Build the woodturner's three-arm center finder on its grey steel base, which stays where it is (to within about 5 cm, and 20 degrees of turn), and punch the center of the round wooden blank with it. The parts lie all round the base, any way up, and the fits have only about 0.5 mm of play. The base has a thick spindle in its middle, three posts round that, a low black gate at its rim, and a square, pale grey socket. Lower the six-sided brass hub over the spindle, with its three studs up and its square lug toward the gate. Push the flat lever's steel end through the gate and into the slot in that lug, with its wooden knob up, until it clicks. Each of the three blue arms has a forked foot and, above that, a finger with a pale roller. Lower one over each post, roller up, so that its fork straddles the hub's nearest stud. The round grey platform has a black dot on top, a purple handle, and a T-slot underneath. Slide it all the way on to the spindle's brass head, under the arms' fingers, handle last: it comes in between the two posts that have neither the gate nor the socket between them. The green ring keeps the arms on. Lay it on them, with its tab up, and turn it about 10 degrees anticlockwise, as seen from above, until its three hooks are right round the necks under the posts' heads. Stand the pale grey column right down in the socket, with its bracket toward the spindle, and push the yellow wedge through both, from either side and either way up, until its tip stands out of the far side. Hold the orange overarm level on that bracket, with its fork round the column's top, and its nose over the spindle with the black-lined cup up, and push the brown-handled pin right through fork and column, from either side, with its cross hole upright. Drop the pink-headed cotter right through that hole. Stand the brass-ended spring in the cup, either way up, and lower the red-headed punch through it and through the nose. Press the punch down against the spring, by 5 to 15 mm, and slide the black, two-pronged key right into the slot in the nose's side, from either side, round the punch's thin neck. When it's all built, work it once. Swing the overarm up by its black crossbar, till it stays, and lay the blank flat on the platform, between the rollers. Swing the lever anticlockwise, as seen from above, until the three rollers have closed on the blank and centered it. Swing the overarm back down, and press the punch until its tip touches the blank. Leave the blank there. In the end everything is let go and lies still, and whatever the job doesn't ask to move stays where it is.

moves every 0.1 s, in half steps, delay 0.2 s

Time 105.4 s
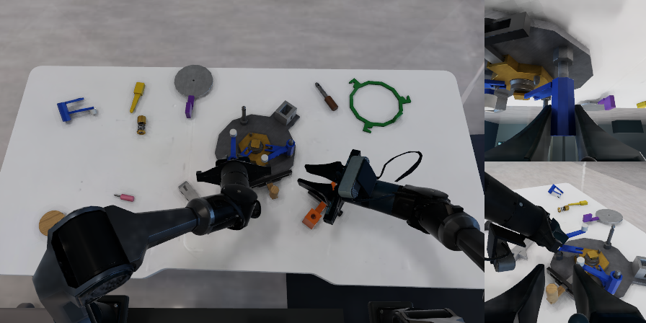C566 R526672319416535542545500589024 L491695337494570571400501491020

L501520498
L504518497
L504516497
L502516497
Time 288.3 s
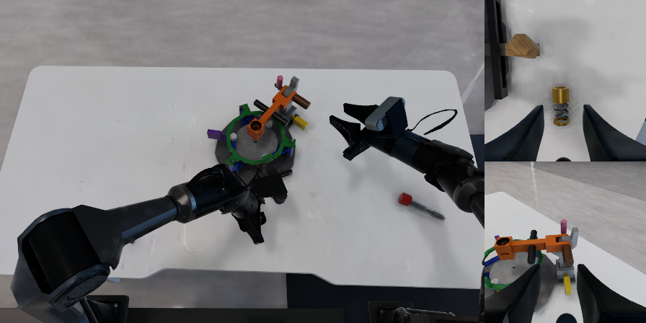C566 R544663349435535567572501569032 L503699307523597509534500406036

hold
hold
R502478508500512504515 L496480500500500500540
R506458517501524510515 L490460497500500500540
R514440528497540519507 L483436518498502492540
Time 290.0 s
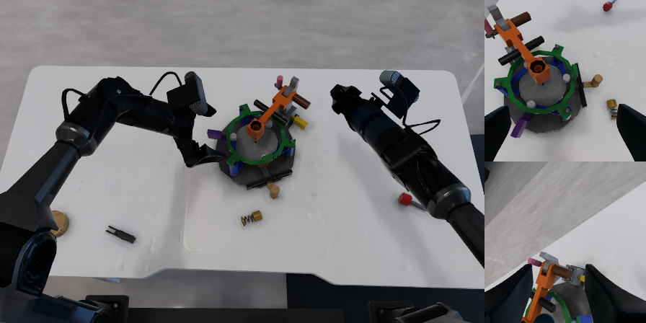C566 R544660353481559579570565469047 L483661339572568512521496402099

R410584407421530536500 L480482532512504479500
R403580391417526530500 L490492517507504488500
R399578382415522526500 L499498506502502492500
R401574381417518518500 L503500502
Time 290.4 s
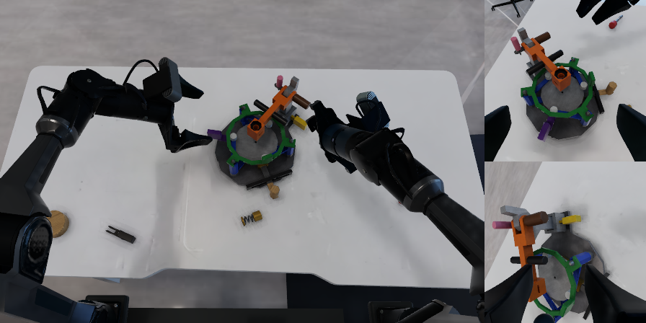C566 R531673338477583551548555432047 L478658345579559517520502402099

R406574386419514510500 L506502501
R418570400428510501500 L507504499
R429568410435508498500 L507504499
R444564428452506496500 L504504500
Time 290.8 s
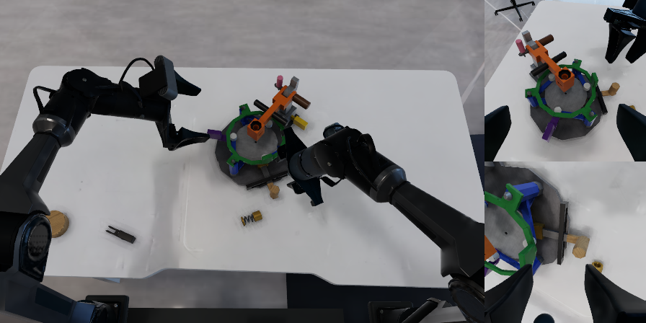C566 R516684320474595514537523410047 L478657346579558517520502402099

R457560442463504496500 L503502499
R470552463477504496500
R479546479488502498500
R486532488494500499500
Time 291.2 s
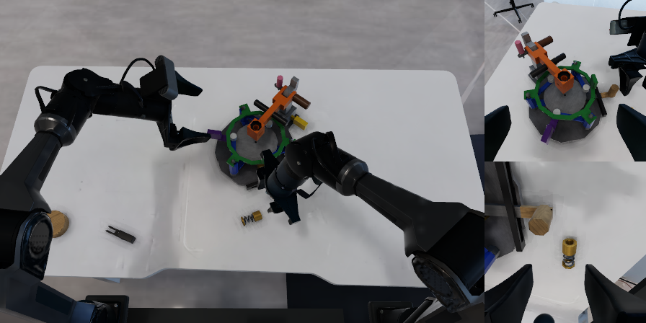C566 R508693311475597494535503406047 L478658346580557517519501402099

R493522492
R494514494
R497512494
R497512494
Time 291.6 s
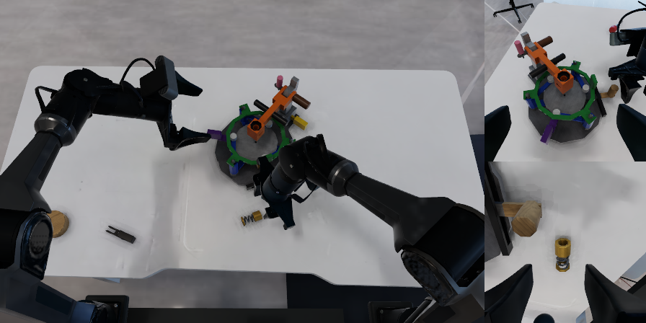C566 R507696310475597492535501406047 L478658346580557516519501402099

R497512494
R497510494
R497506496
hold
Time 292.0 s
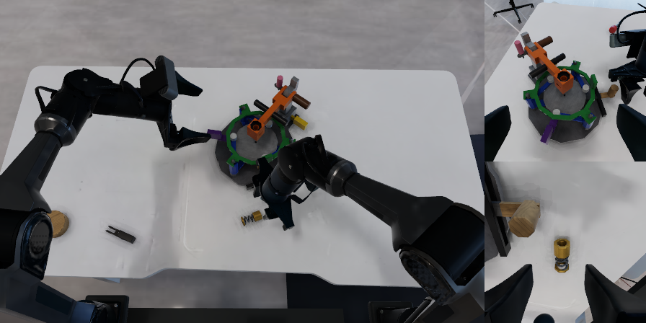C566 R507697310476597491535500406047 L478658346580557516519501402099

hold
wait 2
R497514498
R490530497498500499500
R489544496
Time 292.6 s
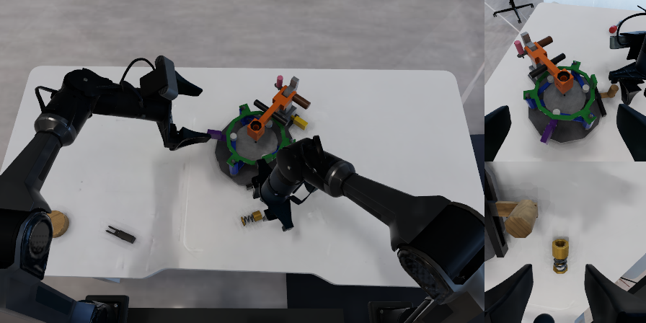C566 R507698310476597491535500406047 L478658346580557516519501402099

R487548495
R489544496
R489540499
R491530500
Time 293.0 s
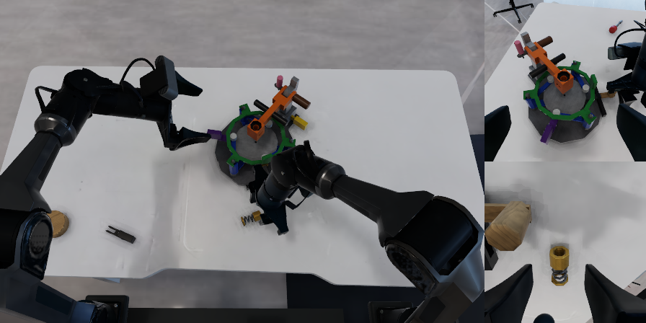C566 R505705309477597490534498406047 L478658346580557516519501402099

R494524499
R496516500
R497512498
R498506499
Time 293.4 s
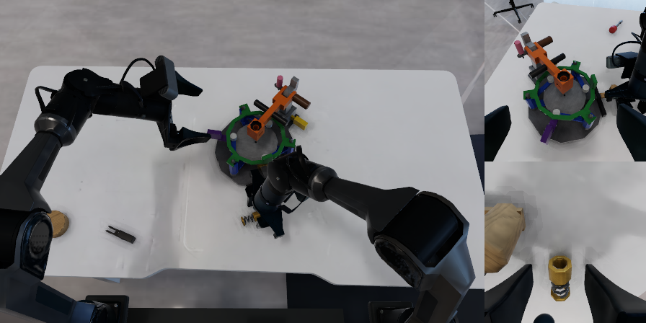C566 R504710308476597490534499406047 L478658346580557516519501402099

hold
hold
hold
R500500500500498500460
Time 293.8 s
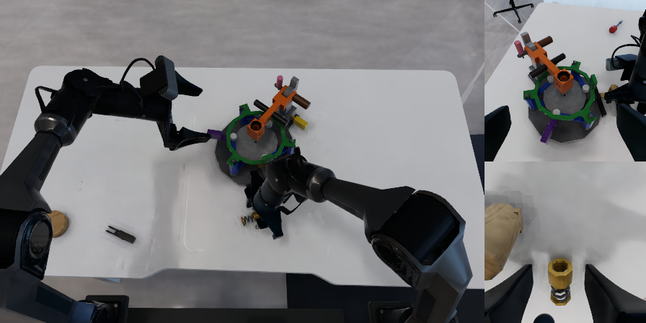C566 R503711308476597490534499406047 L478658346580557516519501402099

R500500500500500500460
R500500500500500500469
R500500500500500500481
R500500500500500500480
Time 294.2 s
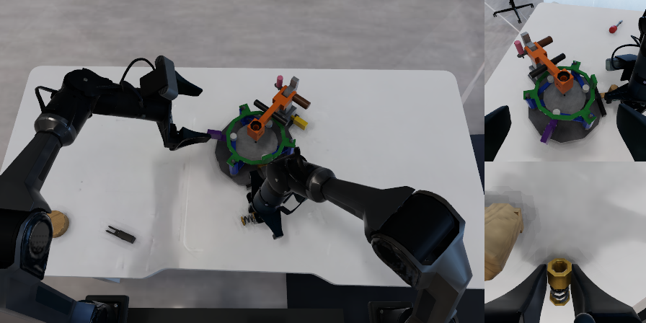C566 R503711308476597490535499406021 L478658346580557516519501402099

R500500500500500500480
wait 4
R500478500
R500454500
R495420513509498505490
R490390526517498510490
R485366551534494517490
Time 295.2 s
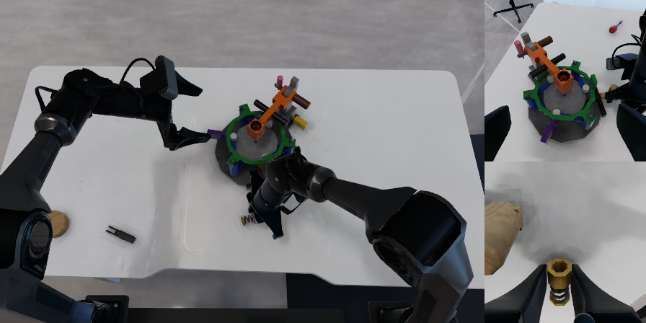C566 R503707308476597490535499406021 L478658346580557516519501402099

R484352566545492523490
R490344579558490523490
R495340587565488523490
R512350603576484515490
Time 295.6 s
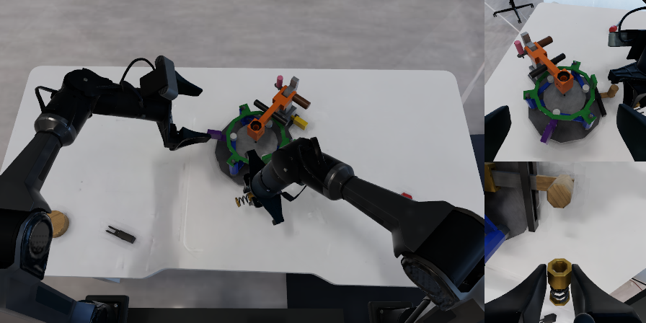C566 R500687316466594508538521410021 L478658346580557516519501402099

R521354615585480511490
R530364615591478500490
R535368611592476494490
R536372600594476488490
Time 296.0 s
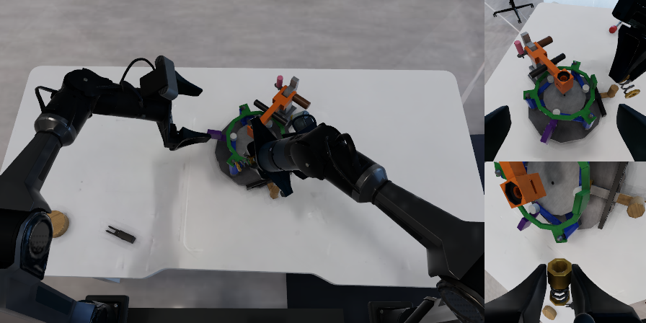C566 R502667332457581539544557431021 L478658346580557516519501402099

R539374590592474483490
R535378577591474477490
R532380566589474472490
R526382551588474469490
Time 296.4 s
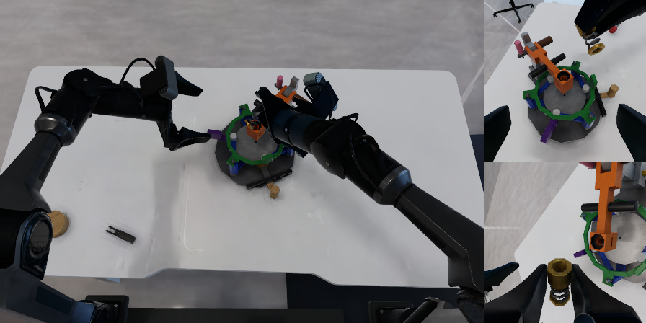C566 R507651347455560567558576471021 L478658346580557516519501402099

R523384540587472466490
R515390527587470463490
R509394517585470463490
R501406503582468459490
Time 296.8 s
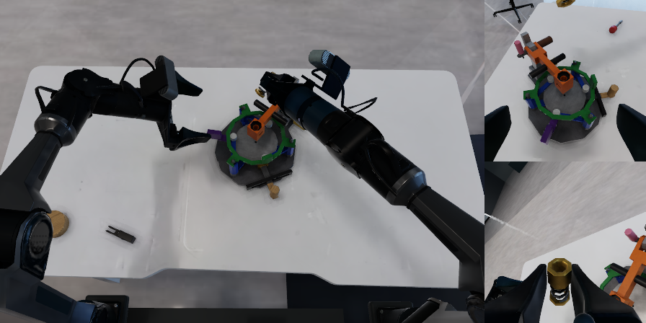C566 R510638355452536580573567514021 L478658346580557516519501402099

R495416493581468458490
R486444483578464454490
R479466477575462452490
R473526478556462453490
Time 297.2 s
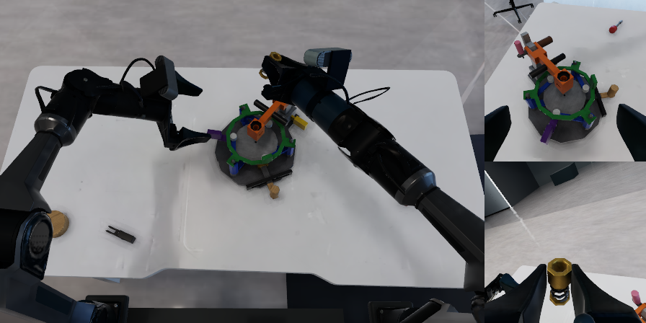C566 R509629356442515580579536550021 L478658346580557516519501402099

R468578484537464454490
R473618492514470462490
R480630496500478470490
R489614496495484481490
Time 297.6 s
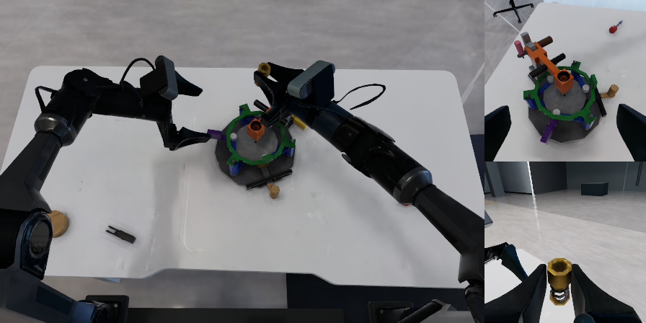C566 R504640353430515569570503571021 L478658346580557516519501402099

R492598493494486485490
R496576495498490492490
R498564499502494497490
R501544503
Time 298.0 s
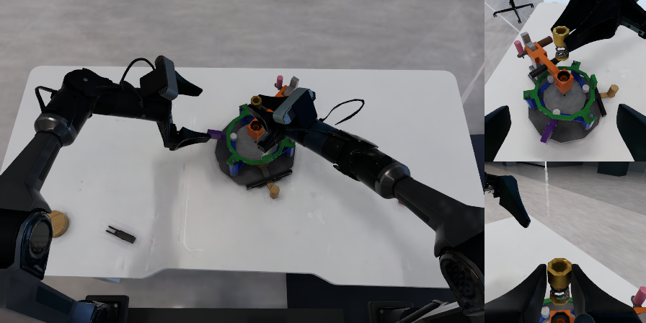C566 R502661351427528562565500576021 L478658346580557516519501402099

R503528506505500503490
R503506506504502505490
R503492506504500505490
R503486506504500505490
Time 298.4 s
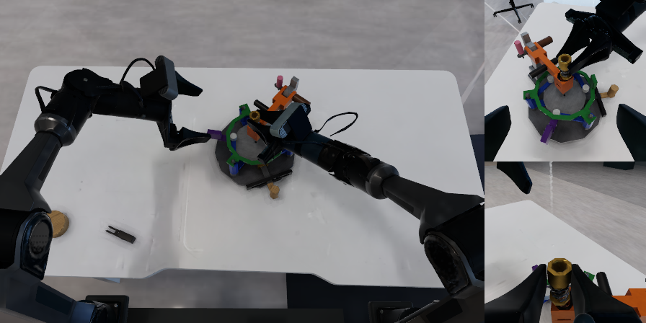C566 R502670350426530561564499577021 L478658346580557516519501402099

R502484505504500505490
R502484505505500503490
R502486505505500503490
R503486504
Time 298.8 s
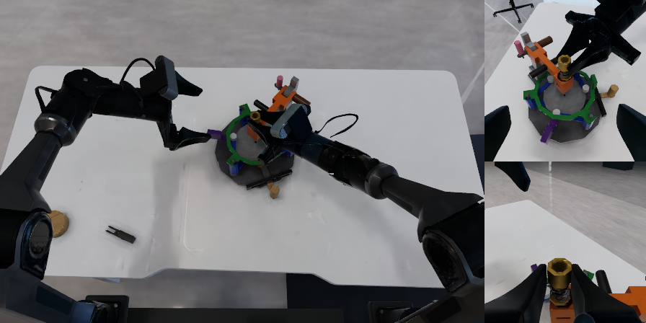C566 R502670350426529561564499577021 L478658346580557516519501402099

R501488503
R501492503
R499494502
R499494502
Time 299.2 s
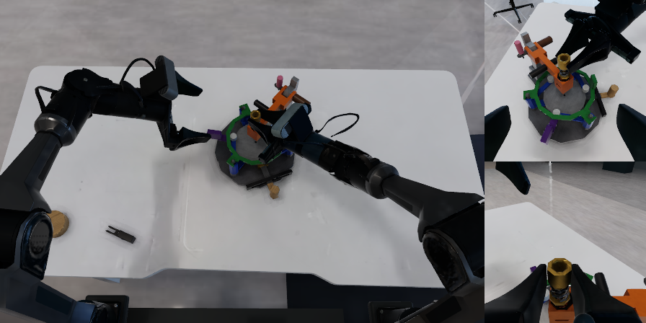C566 R502669351426528561564498577021 L478658346580557516519501402099

R499494502
R500496500
R500496500
R500496500
R500496500
R500496500
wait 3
R502500501
R503504504
R501506503
R502508501
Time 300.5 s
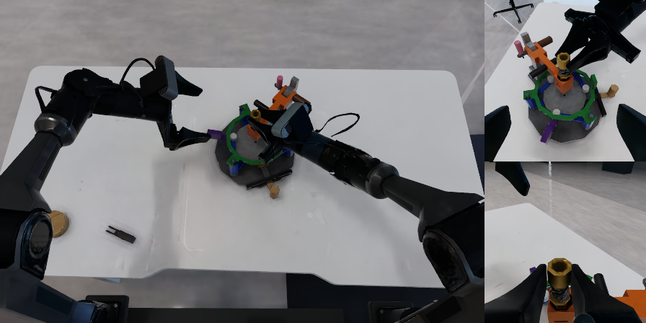C566 R503669351426527562564498577021 L478658346580557516519501402099

R500510500
R502512501
R502514501
R500516500
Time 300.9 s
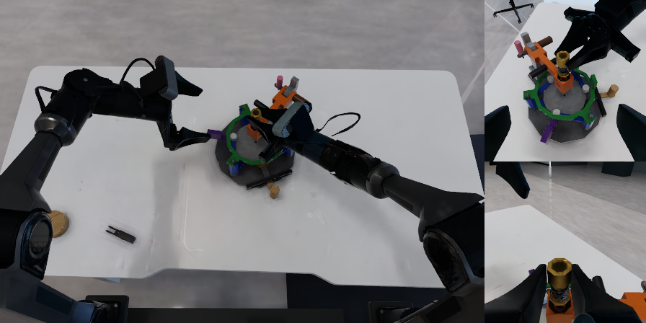C566 R502668351426526562564498577021 L478658346580557516519501402099

R500516500
R500516500
R501516498
R501512498
R501508498
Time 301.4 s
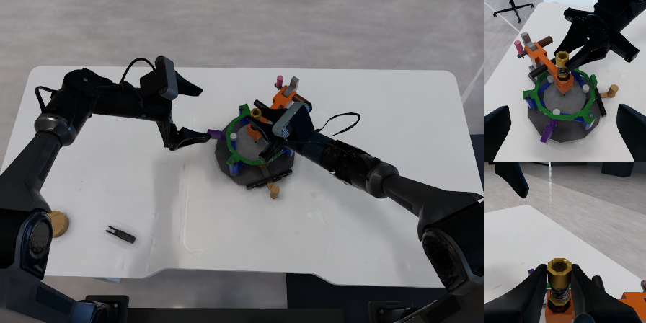C566 R503669351426526562564498577021 L478658346580557516519501402099

R501506498
R501504498
hold
hold
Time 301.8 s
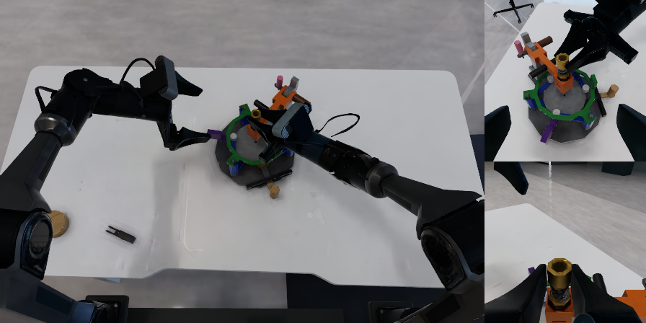C566 R503670351426527562564498577021 L478658346580557516519501402099

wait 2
R498502499502500501490
R497504496
R499504497
R497502498
hold
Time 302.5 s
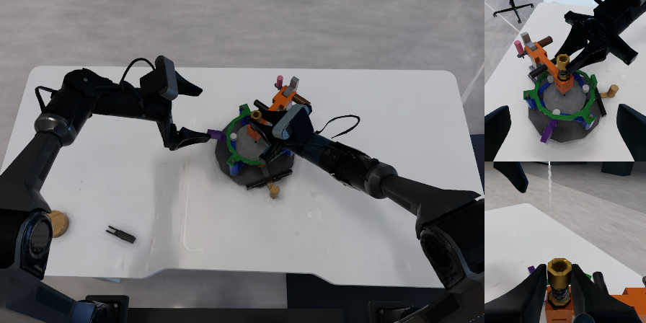C566 R503671351426526562564498577021 L478658346580557516519501402099

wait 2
R497498498
hold
R497500498
R497502498
R498504499
R498506499
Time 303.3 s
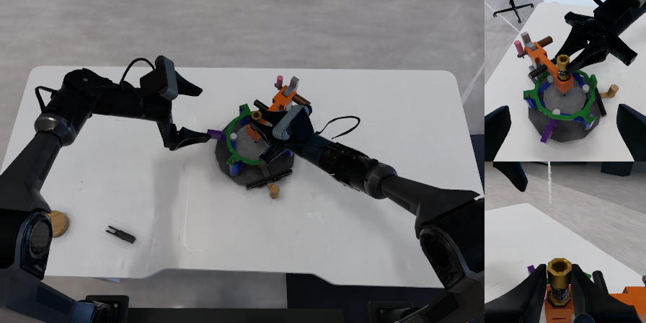C566 R503671351426526562564498577021 L478658346580557516519501402099

R498510499
R497512498
R499510497
R499508497
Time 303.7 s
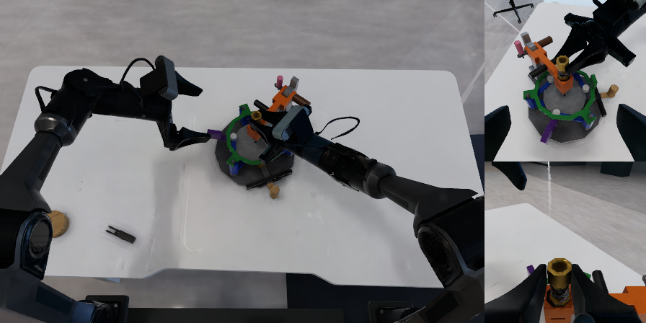C566 R503671352426525562564498577021 L478658346580557516519501402099

R499508497
R501508498
R501508498
R499508497
R501508498
R501506498
R500506500
R500504500
hold
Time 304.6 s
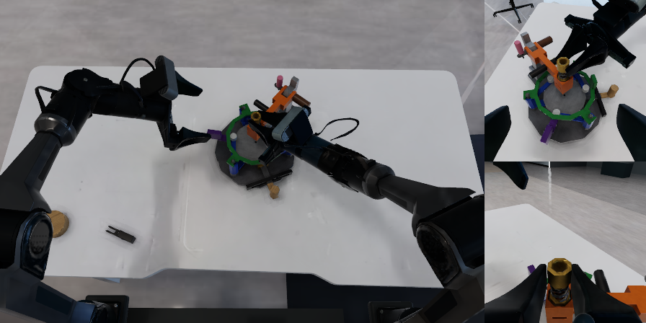C566 R503672351426526562564498577021 L478658346580557516519501402099

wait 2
R500498500500500500516
R500500500500500500516
R500500500500500500513
hold
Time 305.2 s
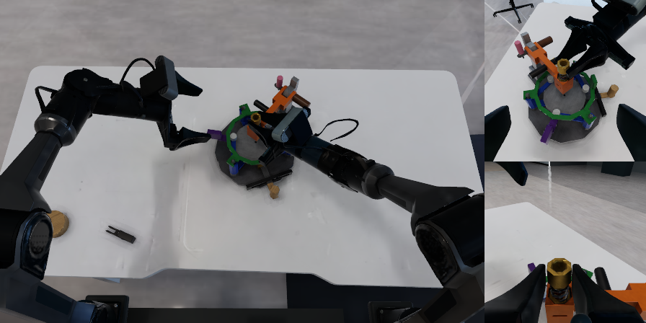C566 R503673351426526562564498577035 L478658346580557516519501402099

R509498491
R520494484
R541486468
R555474455
